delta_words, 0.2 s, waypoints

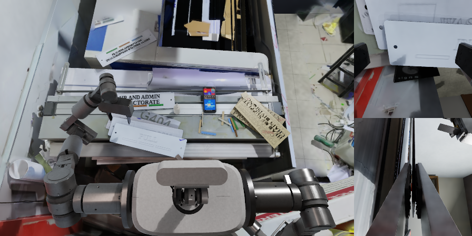R 9 1204 224, -66 0 75, -2 -100 -2, 3. L -300 1095 404, -4 98 -20, 98 0 -19, 93. Camera 1238, 0 94 35, 100 0 0

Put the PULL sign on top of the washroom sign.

R left 20 down 3 away 23 cw 2 tipleft 1 close 3 L left 41 up 16 away 26 tipaway 2 ccw 1 open 1
